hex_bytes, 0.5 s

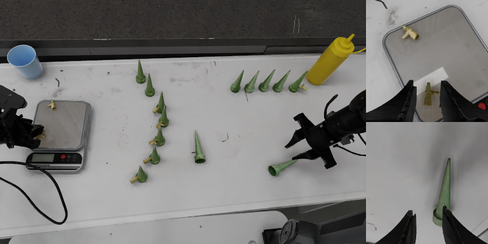R 355 651 252, -30 95 -5, 45 9 -89, 28. L -314 633 286, 26 83 49, 89 0 -46, 25. Camera 718, 8 89 44, 100 -9 0

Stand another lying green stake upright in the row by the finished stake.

82D8357F77E97F688BB79800800800800800800C1D
